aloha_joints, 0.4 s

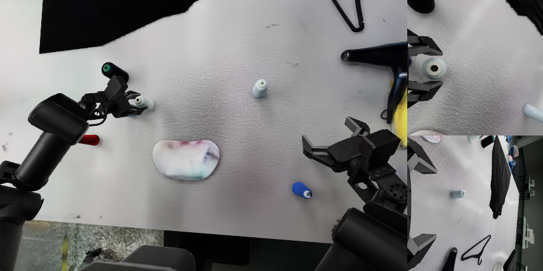R joints 21 -22 -41 -134 -5 55 59, 361 -419 232, 75 33 -57, 40 -92 -1, 107. L joints -33 42 -44 -101 18 59 -35, 477 170 71, 27 -41 -87, -84 -55 0, 52. Camera 296 -200 792, 7 16 -98, 1 -99 -16
[-0.571, 0.739, -0.768, -1.769, 0.316, 1.037, -0.619, 0.49, 0.373, -0.381, -0.723, -2.335, -0.085, 0.958, 1.036, 1.00]

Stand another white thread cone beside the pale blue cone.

[-0.562, 0.818, -0.710, -1.894, 0.366, 1.112, -0.638, 0.50, 0.447, -0.318, -0.767, -2.361, -0.062, 0.949, 1.016, 0.93]
